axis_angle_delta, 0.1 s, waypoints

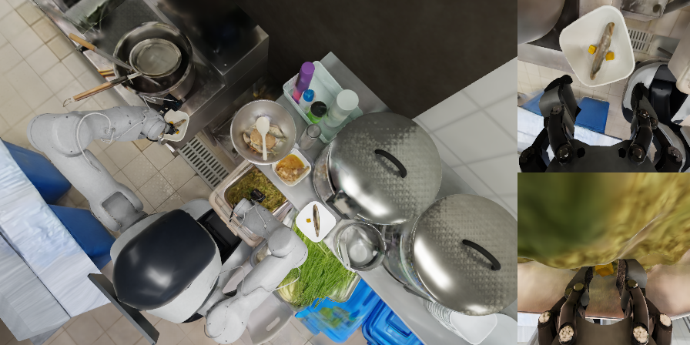R 254 -58 -129, -5 -1 -100, 10 -100 1, 34. L 295 454 123, 19 20 -96, 14 -98 -17, 74. Camera 297 -85 1348, 10 9 -99, 70 -72 1

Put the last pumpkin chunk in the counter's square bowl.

right position: -0.4 -0.1 0.0; rotation: 0.17 0.99 -0.01 1.0; gripper: 1.8
left position: 0.0 0.0 0.0; rotation: -0.02 0.20 -0.98 0.3; gripper: 7.5
